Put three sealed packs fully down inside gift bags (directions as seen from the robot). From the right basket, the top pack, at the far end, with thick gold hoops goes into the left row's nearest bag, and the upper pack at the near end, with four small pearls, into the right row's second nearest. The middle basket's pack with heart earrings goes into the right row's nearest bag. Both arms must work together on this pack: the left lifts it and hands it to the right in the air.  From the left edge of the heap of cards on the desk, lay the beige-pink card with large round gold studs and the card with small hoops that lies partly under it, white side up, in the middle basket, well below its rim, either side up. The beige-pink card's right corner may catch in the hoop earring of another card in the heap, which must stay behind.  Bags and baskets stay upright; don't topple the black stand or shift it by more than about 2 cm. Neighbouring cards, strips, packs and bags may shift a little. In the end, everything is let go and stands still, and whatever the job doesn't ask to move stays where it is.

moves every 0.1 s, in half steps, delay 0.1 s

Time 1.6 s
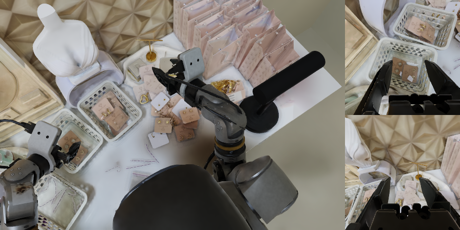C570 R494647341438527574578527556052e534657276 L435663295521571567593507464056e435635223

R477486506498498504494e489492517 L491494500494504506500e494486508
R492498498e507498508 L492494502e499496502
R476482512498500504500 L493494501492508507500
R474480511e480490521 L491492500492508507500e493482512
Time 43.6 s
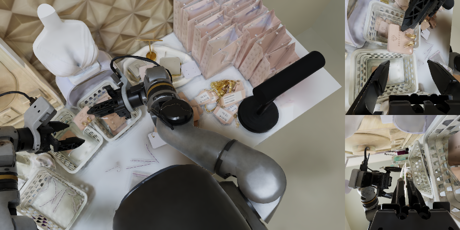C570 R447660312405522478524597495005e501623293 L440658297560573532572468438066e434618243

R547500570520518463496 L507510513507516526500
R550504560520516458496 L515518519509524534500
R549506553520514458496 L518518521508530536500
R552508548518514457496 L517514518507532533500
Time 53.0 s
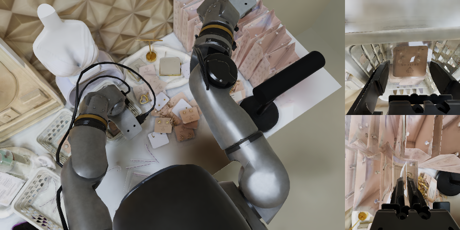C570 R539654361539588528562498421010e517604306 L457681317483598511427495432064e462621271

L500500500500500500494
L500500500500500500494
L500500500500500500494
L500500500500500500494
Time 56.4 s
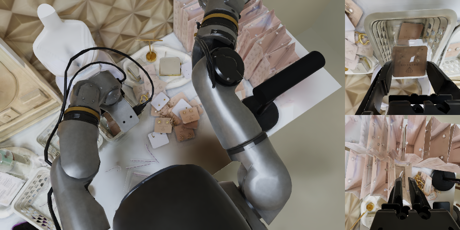C570 R537643360538588529562498422017e517597304 L457668318483598511427495431054e460613270

R465474488504484500521 L478464468496478491500
R473480488504486502500 L499486477496476486500
R464480488507482504500 L500496482495468484500
R449478484506476506500 L492496485496466486500
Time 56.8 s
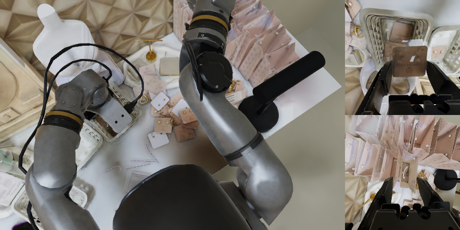C570 R529638359533587536571502430044e511594300 L453662314487599507438497421054e453609267

R451484485505474507500 L498500487495476488500
R455494487502476508500 L499502488496482491500
R450502487502474510500 L498504490496482491500
R450510487501474512500 L498504490498480492500
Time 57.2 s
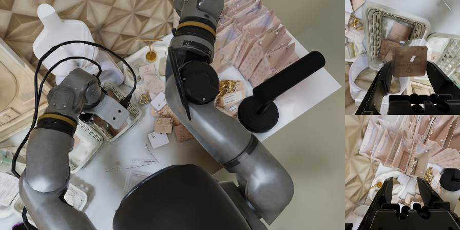C570 R519636357523587544582507443044e506592296 L451661312492600503451499413054e451609265

R450512487500474513500 L498504490497480489500
R450516487499474515500 L496502491497480489500
R450516487499476515500 L498504490497480489500
R449520484499476515500 L496502491498478492500e496492495
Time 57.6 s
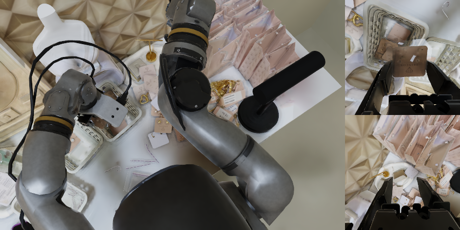C570 R510638355508588546590514458044e503593293 L451661311496600501460500408054e450609264

R452526484499476515500 L494502490496476491500e496492495
R453532482497476514500 L497504489496478491500
R455532483496476516500 L494504490497476489500
R456532481496476516500 L492502489497476489500
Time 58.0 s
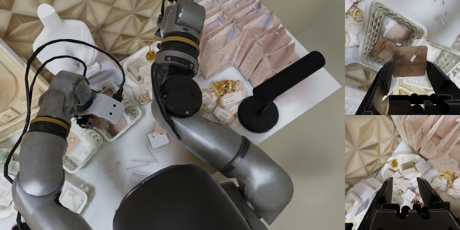C570 R500643352493589545594522472044e501596292 L450661309501600499473500404054e449608264

R456530481495476518500 L495502488495476488500
R457526479497480519500 L495504488495474488500
R457524479496482520500 L497504489495474488500
R456522477495482522500 L497504489495472488500
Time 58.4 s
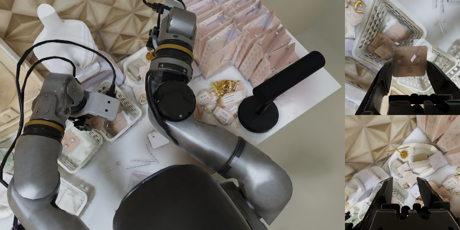C570 R491649349477588541594531486044e499600291 L448661308507600499487500401054e448608262

R460520477493482521500 L498504487495472488500
R459520476492482523500 L498504487495472488500
R457518475494482524500 L498504487496472486500
R453516473494482524500 L497504489496472486500
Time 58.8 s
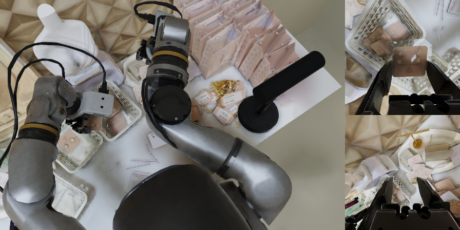C570 R483653344461586533590543495044e498603291 L447661306513599498503498400054e446608261

R453516473495482522500 L497504489496472486500e495494493
R455514474494484524500 L497504489496472486500e497492494
R456516472491484525500 L494504486493472487500
R459514471490486527500 L493504487495470488500
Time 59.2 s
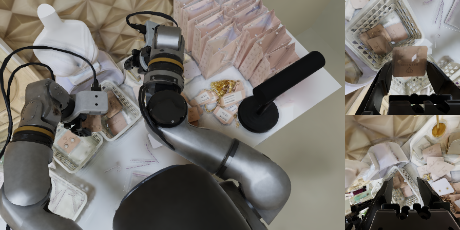C570 R475656339446580525584555503044e497607290 L447661304521598499519495402054e445607260

R461514470490488527500 L494502490495470488500
R461512470489488526500 L492502489495470488500
R463510471488490527500 L495502488495472488500
R465506472487490529500 L495504488495472488500
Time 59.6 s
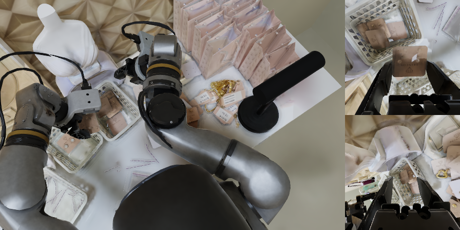C570 R468659334433573515574567506044e497610290 L445661302527596501535491407054e443607258

R468504474489492528500 L497504489496472486500
R467502473489492528500 L497504489496472486500
R467500473489492528500 L497504489496470486500
R466498475489492530500 L498504490496472486500
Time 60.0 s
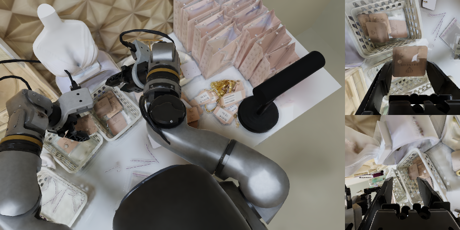C570 R462660329422562506563578506044e497613291 L444661301533594504550486414054e442607256

R464494474490492531500 L498504490496472486500
R465492472489494533500 L497504489495472488500
R468492472489494530500 L497504489495472488500
R469494470487494529500 L497504489496472486500
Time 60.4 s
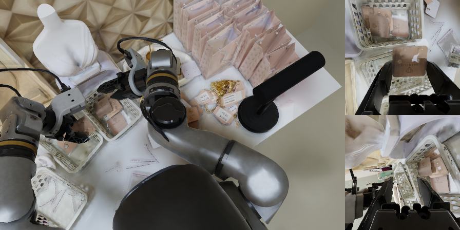C570 R456660323413549498549587504044e498616291 L443661299538592508562481424054e440607254

R468496467487492529500 L497504489496472486500
R468496463486492531500 L497502489496472486500
R468496458487492529500 L498502490495472488500
R471496457491490522500 L498502490496472486500
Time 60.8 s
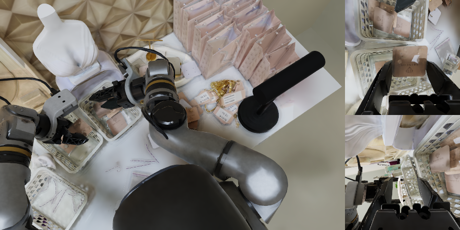C570 R450661317407536489536593500044e498620290 L442661298542590513573476436054e439607252

R474496459493490517500 L498504490494472486500
R484496478496494512500 L499504493496482491500
R486496479496494507500 L500504496498490495500
R487496482500494504500 L499504497
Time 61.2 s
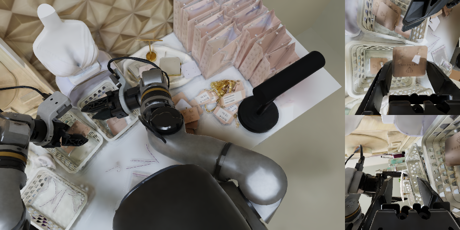C570 R446661310406528481529596499044e497621288 L441661297545588517579470447054e437607250

R488498480500494504500 L502504496
R491496486 L504504497
R491494491501496503500 L504504497
R493496492502496501500
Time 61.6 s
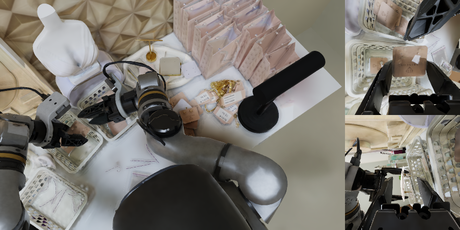C570 R444661306406527478528596501044e497622287 L441662296545587518580470448054e437608250

R492496489503494499500
R492498489503494499500
R491498486503494499500
R494498490
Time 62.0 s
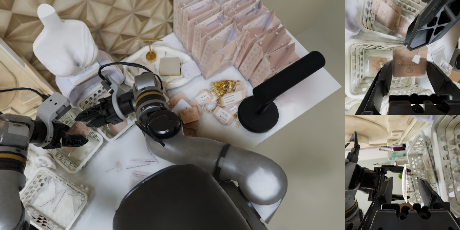C570 R443661304408528474528596503044e496621286 L441662296546587518580469448054e437608250

R496498495
R498498504
R499498506
R501496507
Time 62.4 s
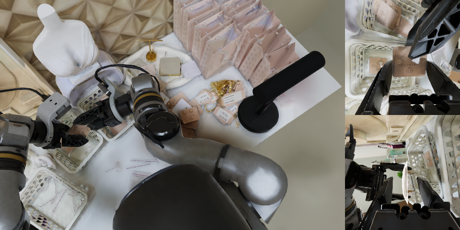C570 R443661302409529472529596505044e496621286 L442662296546587518580469448054e437608250

R499496506
R500496504
R500496504
R500496504
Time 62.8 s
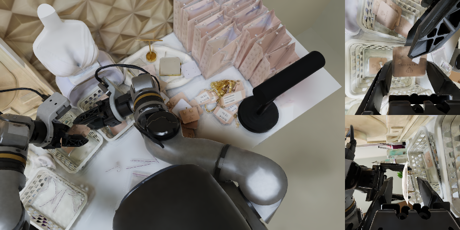C570 R442661303408529473529596505044e496621286 L441662296546587518580469448054e437608250

R500498500
hold
hold
hold
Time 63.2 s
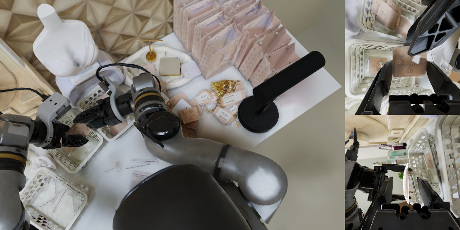C570 R442660303408528473528596504044e496621286 L441662296546587518580469448054e437608250

hold
R499506497496498495492
R500510496492500494492
R499506497493500496484
R500506496495500497484
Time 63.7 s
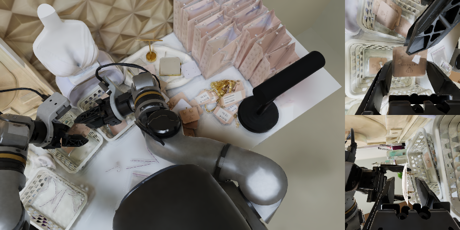C570 R443661303408530473530595503035e496621287 L441662296546587518580469448054e437608250

R501502498498500499484
R502502501498500499485
R502502501498500499487
R502502501498500499490
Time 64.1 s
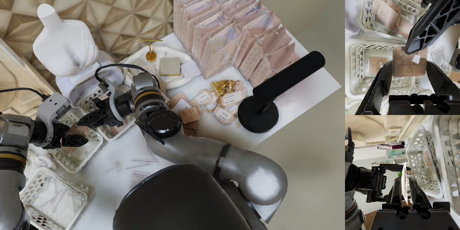C570 R443661303409530472531595501012e496621287 L441662296546587518580469448054e437608250

R500504500500500500493
R500502500499500502495
hold
hold
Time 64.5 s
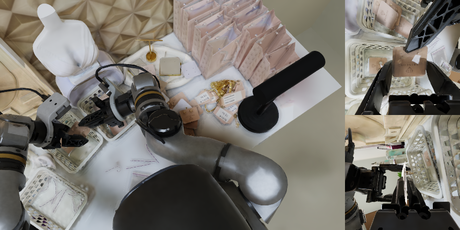C570 R443661303409530472531595501005e496621287 L441662296546587518580469448054e437608250

hold
hold
L500498500500502500514
L500498500500502500509
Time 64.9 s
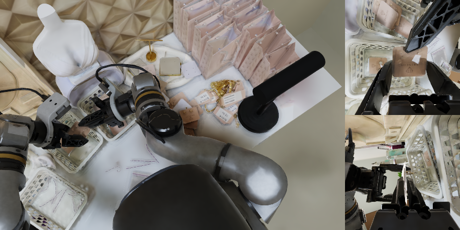C570 R443661303409529472530595501005e497621287 L441662296546587518580469448056e437608250

L500498500500500500505
hold
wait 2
R513498527496514503497 L496494498
R526496554493526505497 L495490497
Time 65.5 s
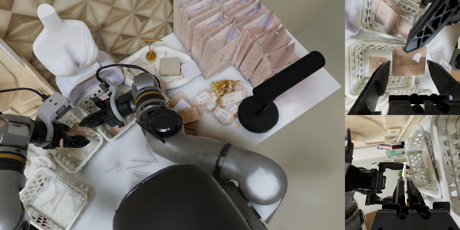C570 R443661303409529472530595501005e497622287 L442662296546587518579469448064e437608250

R523496551495524504497 L495492497
R528496553499522497497 L493490496
R533496561506520489497 L491486495
R529496552505518491497 L491488495
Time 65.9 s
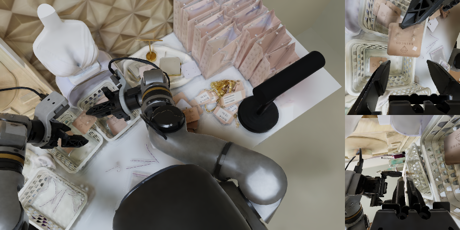C570 R447661312405529484530595495005e498621289 L441660296546587518579469448064e437607249

R534498552510514481497 L508496498506502497500
R540498557516514470497 L526502498514506494500
R536498548514510473497 L530502500515506492500
R537500542515510472497 L544502503519508490500
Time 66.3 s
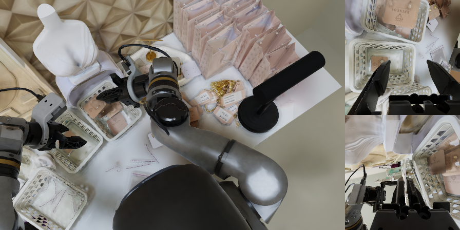C570 R453660322408539495539592497005e499618292 L441659295546586521579471446064e436606247

R541500542515510467497 L547502505522508489500
R552494552519514460497 L555500502525510486500
R557494555520514458497 L559498504527510487500
R563492556520516458497 L563498504529510488500
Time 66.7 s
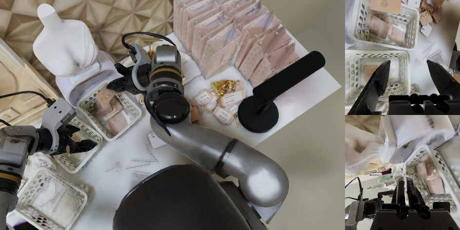C570 R460660329417555504556583502005e499614293 L448660295551581529575474440064e434608241

R568488559520518458497 L567498502529508488500
R570480560521522461497 L570496501529508488500
R573476559520522463497 L568494500529508488500
R554482542514516473497 L551494502523506492500
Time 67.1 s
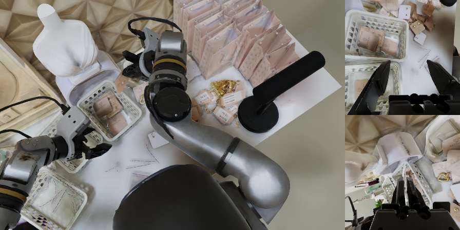C570 R470657338432571519573568504005e499610293 L457662295556573539572480434064e432610236

R557478542513518475496 L554496501523502492500
R562472542514520473496 L559498500523500492500
R558470540513518475496 L556498496518500491500
R561470539513520475496 L557498499517498493500
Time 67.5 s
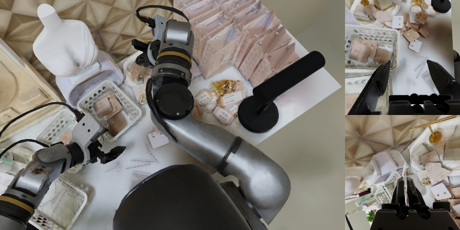C570 R480654345445578530582557500005e500606294 L465663294559566547571486431064e431613233

R568468538511522474496 L559502500517494493500
R561466535511522479496 L556504498515494492500e499532493
R565464535510524481496 L559506500514492494500e501536498
R569464532510526481496 L558508501515490497500
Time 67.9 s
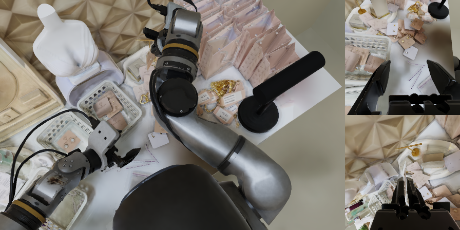C570 R490650350460583540588546493005e501602295 L474665294558560554573489433064e431616233

R571464533509526482496 L556510500512492499500
R573464529508526481496 L546512502507488499500
R578462528507528483496 L541512504504484500500
R571464524507526483496 L536516501501484498500
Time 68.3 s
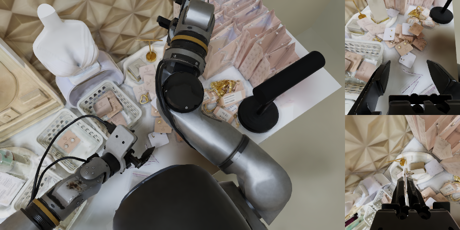C570 R501645355475585547591538481005e503599296 L482667295553557562578495438064e432622235

R572462522506526485496 L533518497496486498500
R577460521506528485496 L530518498495484497500
R579458522506528485496 L532518499494484499500
R577464516505528482496 L528518499494484499500
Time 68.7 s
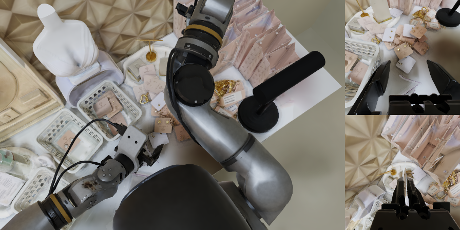C570 R514639358490585551589531466005e507595297 L486670297546557568584496446064e434626239

R581468514503530481496 L525516500491482500500
R572472509502526483496 L520514497491484500500
R576478506499528484496 L522514498489484499500
R580484502496528482496 L519512499488482501500
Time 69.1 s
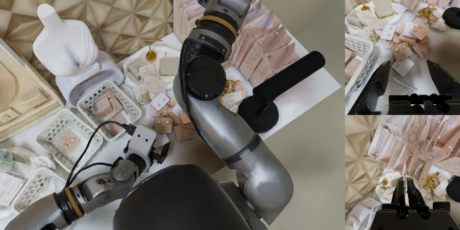C570 R527635359506586551584523451005e510592299 L490672298538561570589495455064e437630243

R570488501497526485496 L518510500491484500500
R568492500496524486496 L513510500490482502500
R573494498494526486496 L515510501490482502500
R572494497494526486496 L516508499489484499500
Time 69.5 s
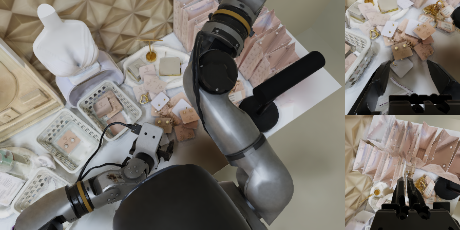C570 R540634359520586546577515438005e514591301 L492674299529565570594496465064e440633247

R572500497493526483496 L508504498494490499500
R569504498493526483496 L505502496497496496500
R569504498495524484496 L507500495e502514492
R555504499498518487496 L507498495
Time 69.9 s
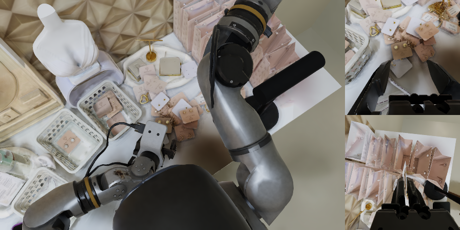C570 R552635358534586537566506425005e520591304 L493675299525567570595495471064e442634250

R546506499497514489496 L506496497
R539506498498514490496 L505494498
R531504501498510490496 L506498497
R524502501498508492496 L504498497
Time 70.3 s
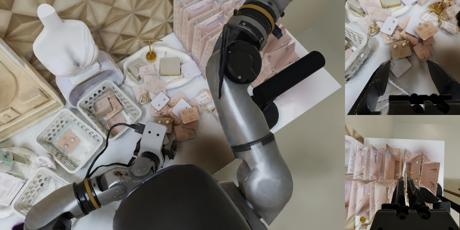C570 R560636357541585532559502419005e523593305 L494675299525567570595494471064e442635249

R522502501499506493496
R520502501499506493496
R519502499499506493496
R521502500498506495496
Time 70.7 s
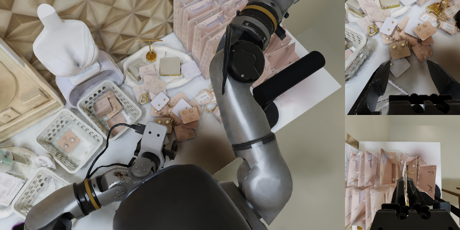C570 R563637357545585530555500417005e525594306 L494674299526567570595494470064e442636249

R518500500498504495496
R512500499
R504498502
R503498499
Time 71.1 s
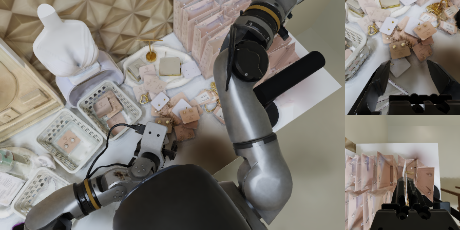C570 R565638357546584528553499415005e526595307 L494674299526567570595494471064e442636249

R503496499
R504496500
R504496500
R503498499
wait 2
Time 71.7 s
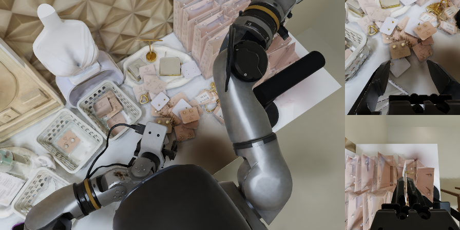C570 R565637357547584528554498416005e526595307 L494674299526567570595494471064e442636249

hold
hold
R504506500499502502496 L499504502497496501495
R508510502 L498506504495494502495
R506514506497500505496 L497510505493492501494
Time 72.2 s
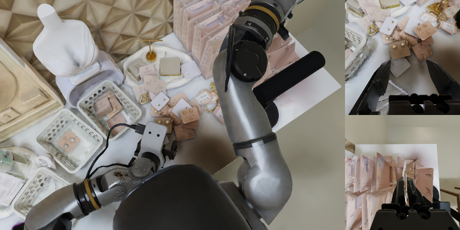C570 R566638357547584527553498415005e526595307 L494674299526567570595494471061e442636249

R502514508497500505496 L494512506491490500500
R502514510498500508496 L494510508493490501500
R498514508498498508496 L496510507493490501500
R500516509498498508496 L496510507493490501500
